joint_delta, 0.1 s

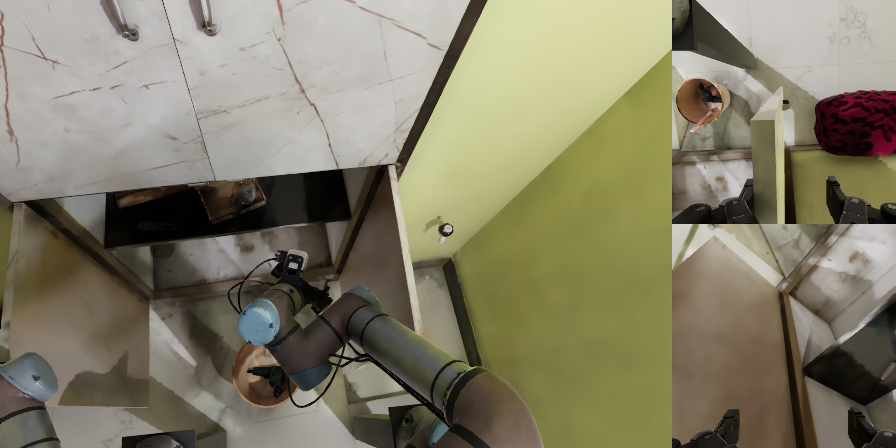R joints 125 -82 129 -149 -127 80, 393 -62 887, 47 -41 -78, 72 70 7, 87. L joints 119 -118 128 -107 -94 28, 226 563 1006, 15 0 -99, -1 100 0, 58. Camera 102 25 1999, 35 -13 -93, -10 -99 10

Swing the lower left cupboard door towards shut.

R514542485496493549500 L536536481485496566501
